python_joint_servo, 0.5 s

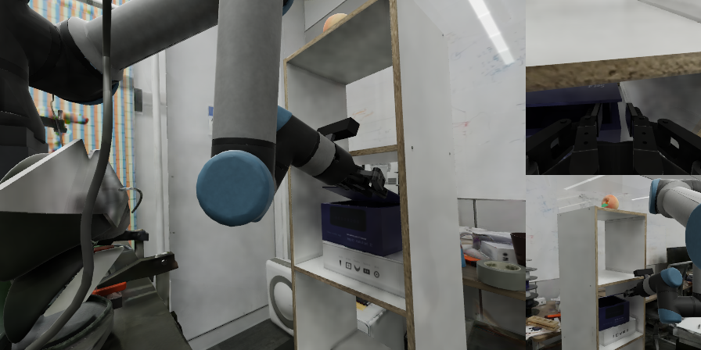R joints -221 -20 115 -245 -62 -15, 618 -209 -86, 88 -15 -44, -17 -99 0, 28. Camera 146 -461 -56, 58 81 3, 81 -58 -4
arm.servo_j([-3.861, -0.352, 2.014, -4.276, -1.086, -0.264])
arm.gripper.move(0.028)

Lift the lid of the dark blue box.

arm.servo_j([-3.862, -0.351, 2.003, -4.308, -1.074, -0.244])
